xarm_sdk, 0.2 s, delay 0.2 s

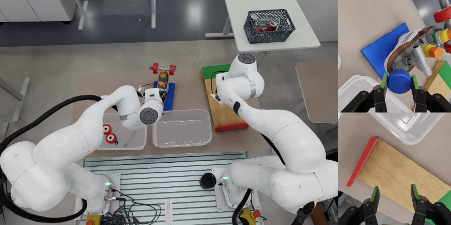R 376 -329 207, 0 0 -100, 75 66 0, 59. L 397 28 198, 63 -10 -77, 58 -60 55, 44. Camera -146 5 1179, 43 -3 -90, -5 -100 1
right.set_servo_cartesian([376.1, -328.6, 206.9, -179.9, -0.1, 131.5])
right.set_gripper_position(577)
left.set_servo_cartesian([397.1, 28.3, 197.5, 144.6, -18.6, 56.7])
left.set_gripper_position(429)

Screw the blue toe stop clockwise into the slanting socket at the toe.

right.set_servo_cartesian([376.0, -328.6, 207.0, -179.9, -0.1, 131.5])
right.set_gripper_position(571)
left.set_servo_cartesian([398.9, 27.7, 195.5, 144.5, -18.6, 56.7])
left.set_gripper_position(46)
